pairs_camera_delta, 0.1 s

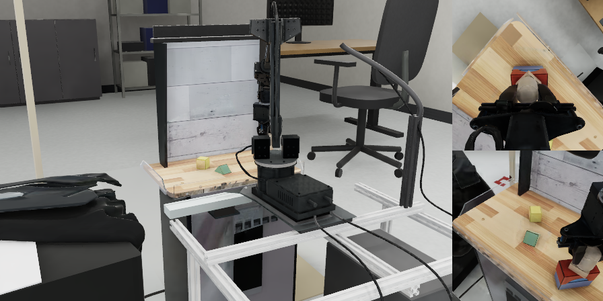R 112 -37 1300, 1 95 31, -33 30 -89, 27. Camera 436, -1 -96 -29

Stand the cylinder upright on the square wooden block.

position x=+0 y=+5 z=+0 rotation rx=-1.0 ry=+0.5 rz=-0.3 grip=-11
